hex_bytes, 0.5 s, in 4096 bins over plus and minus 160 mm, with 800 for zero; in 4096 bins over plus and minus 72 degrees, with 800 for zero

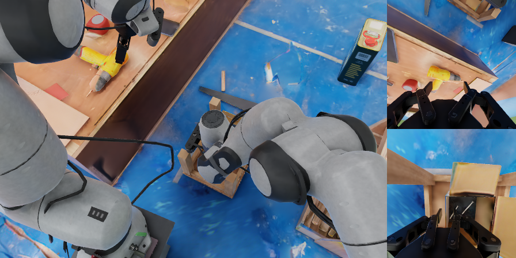R -14 1104 418, 0 100 0, 47 0 88, 36. L -298 701 650, -43 90 2, -7 -1 -100, 86. Camera 1184, -8 89 46, 100 9 0

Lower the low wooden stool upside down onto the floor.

8057FC1F6800805807988800800800800800800064
